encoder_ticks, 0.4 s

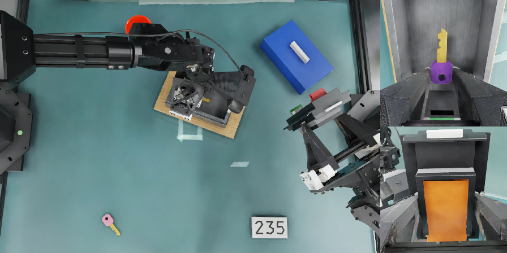R joints 56 -3 52 -71 107 142, -20 -221 222, 86 50 1, 50 -86 -2, 48. L joints 10 29 -5 0 65 30, 84 -7 47, 0 -1 -100, -94 34 0, 19. Camera -149 -7 769, 21 1 -98, 0 -100 -1
2687,2016,2637,1238,3271,3666,48,2165,2375,1986,2047,2789,2391,19

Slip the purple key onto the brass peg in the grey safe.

2687,2016,2637,1238,3271,3666,5,2167,2386,1989,2041,2783,2395,0
